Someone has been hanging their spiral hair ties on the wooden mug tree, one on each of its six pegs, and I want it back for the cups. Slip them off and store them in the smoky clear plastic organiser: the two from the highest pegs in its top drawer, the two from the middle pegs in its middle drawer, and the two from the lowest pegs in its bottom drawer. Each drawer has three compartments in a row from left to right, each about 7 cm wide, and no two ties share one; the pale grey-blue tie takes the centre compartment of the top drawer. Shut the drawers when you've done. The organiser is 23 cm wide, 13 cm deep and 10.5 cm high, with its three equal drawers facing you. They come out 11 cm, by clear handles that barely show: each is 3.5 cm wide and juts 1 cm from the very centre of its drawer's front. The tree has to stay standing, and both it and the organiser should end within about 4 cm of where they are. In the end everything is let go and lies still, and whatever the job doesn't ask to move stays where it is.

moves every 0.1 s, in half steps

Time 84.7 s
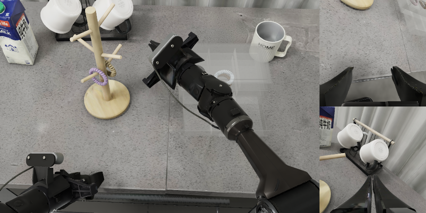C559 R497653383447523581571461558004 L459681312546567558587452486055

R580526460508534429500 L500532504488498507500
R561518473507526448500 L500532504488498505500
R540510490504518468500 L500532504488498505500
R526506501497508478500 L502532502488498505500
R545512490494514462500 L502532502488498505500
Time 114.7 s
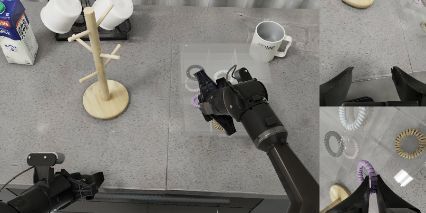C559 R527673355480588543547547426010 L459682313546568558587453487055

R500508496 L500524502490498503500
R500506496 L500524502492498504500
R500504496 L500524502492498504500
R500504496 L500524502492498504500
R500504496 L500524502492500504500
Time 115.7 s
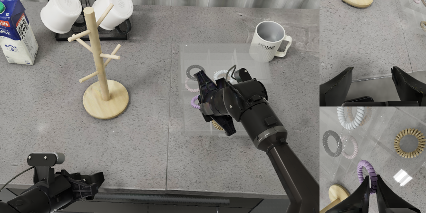C559 R527674355480588543547547425010 L459682312546568558587452487055

R500504498 L500522502492498504500
R500504498 L500522504492498504500
L502522502492500504500
L502522502492500502500
L502522502492500502500
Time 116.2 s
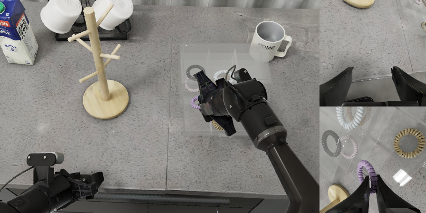C559 R527674355480588542548546425010 L459682313546568558587453487055

L502522502492500502500
L500522502492498504500
L500524502492498504500
L500524504492498504500
L500522502492498504500
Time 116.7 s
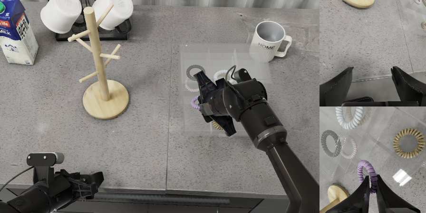C559 R527674355480589542548546425010 L459682313545568558587453487055

L502522502492498502500
L502522502492500502500
L502522502492500504500
L502522502492500504500
L500522502492498504500
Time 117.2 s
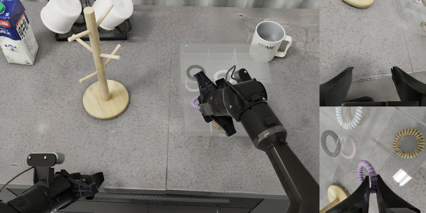C559 R527674355480589542548546425010 L459682313545568558587453487055

L500522504492498504500
R500510498504500502500 L500522504492498504500
R502522498508500506500 L502522502492500502500
R502534500512502507500 L502522502492500502500
R502532506517504511500 L502522502492500504500
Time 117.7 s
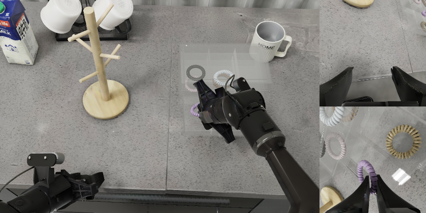C559 R527681353479589542547546425010 L459682312546568558587452487055

R501540512515504509500 L500522502492498504500
R501548516510504505500 L500522502492498504500
R499536516508502504500 L500522504492498504500
R501526516508502502500 L502522502492500502500
R499510512506502502500 L502522502492500502500
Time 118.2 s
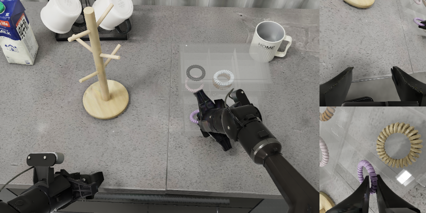C559 R528690353478587544545549426010 L459682313545568558587453487055

R499500512506502502500 L502522502492500504500
R499496510506502502512 L500522502492498504500
R499496510504502502512 L500522504492498504500
R500484504504502502508 L500522504492498504500
R504476498 L500522502492500504500
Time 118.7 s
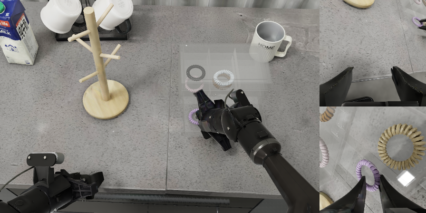C559 R528691353478586545545550426020 L459682313545568558587453487055

R507454488 L500522502492500502500
R511434481504500502500 L502522502492500504500
R517444479513486485500 L502522502492498502500
R521466479520470469500 L500522502490498503500
R527484479525454451509 L500522502492498504500
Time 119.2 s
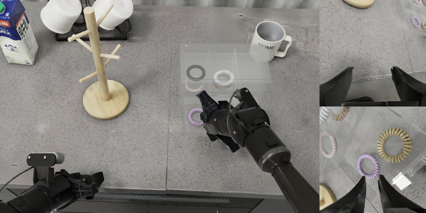C559 R530684349481587546556548433022 L459682313546568558587453487055

R527492477527444440509 L500522502492498504500
R525488483531440438514 L500524502492498504500
R525484485531438438510 L500522502492500504500
R521482489529438440515 L502522502492500502500
R519480489527440440510 L502522502492500504500
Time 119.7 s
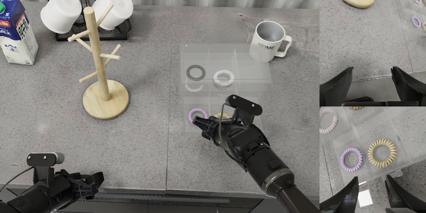C559 R536684342495584554592525469044 L459682313545568558587453487055

R514480493525448449513 L502522502492500502500
R510482495522454455509 L500522502492498504500
R506484500520462463505 L500522502492498504500
R504484502516466467500 L500524502492498504500
R500486504513476477500 L500522502492500504500
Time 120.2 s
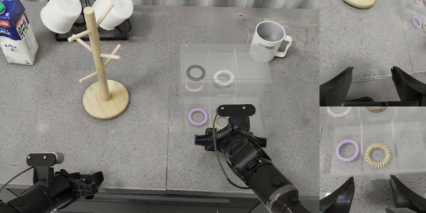C559 R539683339500580561600502497055 L459682313545568558587453487055

R498488508509486487500 L502522502492500502500
R496490508508492494500 L502522502492500502500
R497492510508494496500 L502522502492500502500
R497492510508494498500 L500522502492498504500
R495492510506496498500 L500522502492498504500
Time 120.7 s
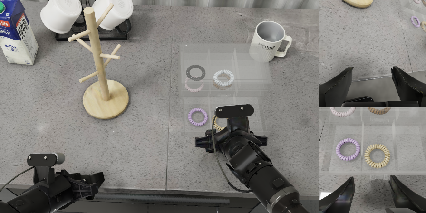C559 R539683339501579562600499501055 L459682312546568558587453487055

R494492508506496498500 L500522504492498504500
R496492508506496498500 L500522504492500504500
R496492508506496498500 L502522502492500502500
R496492508506496498500 L502522502492500502500
R496492508506496498500 L500522502490498505500
